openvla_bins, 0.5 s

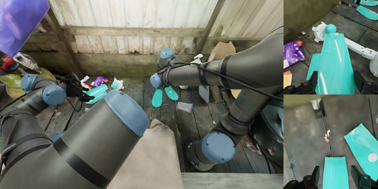R 136 -53 921, -1 58 82, 97 20 -13, 66. L -324 -4 759, 47 14 87, 63 64 -44, 75. Camera 765, 1 -59 -81

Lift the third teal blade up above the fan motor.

130 139 158 127 140 117 191 100 127 189 127 127 129 177
